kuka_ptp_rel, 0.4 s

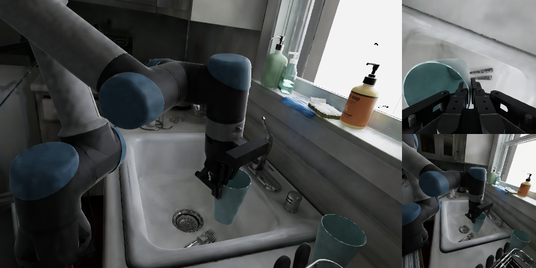R joints -235 -111 136 -119 -83 33, 319 -167 134, 15 2 -99, -99 -4 -15, 4. Camera -38 -497 490, 59 69 -42, 80 -59 14

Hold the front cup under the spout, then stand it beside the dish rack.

PTP_REL {A1 -4.89, A2 1.02, A3 -5.72, A4 4.94, A5 -1.44, A6 4.27}
GRIP(0.3)
